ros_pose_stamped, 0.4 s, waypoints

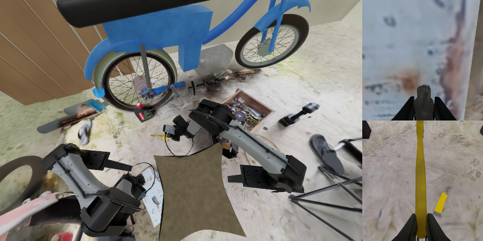R 231 80 207, -4 75 -65, 100 5 -1, 10. L -83 247 81, 1 1 -100, -63 78 0, 18. Camera -43 -76 937, 49 9 -87, 10 -99 -5
right_pose: {position: {x: 0.2306, y: 0.0796, z: 0.2068}, orientation: {x: -0.629, y: -0.657, z: -0.283, w: 0.305}}
right_gripper: {position: 0.0104}
left_pose: {position: {x: -0.0832, y: 0.2466, z: 0.0812}, orientation: {x: -0.335, y: 0.942, z: 0.004, w: 0.004}}
left_gripper: {position: 0.0185}

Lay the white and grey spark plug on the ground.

right_pose: {position: {x: 0.2312, y: 0.0794, z: 0.2077}, orientation: {x: -0.631, y: -0.656, z: -0.282, w: 0.301}}
right_gripper: {position: 0.0000}
left_pose: {position: {x: -0.0725, y: 0.2483, z: 0.1263}, orientation: {x: -0.338, y: 0.941, z: 0.006, w: 0.005}}
left_gripper: {position: 0.0000}
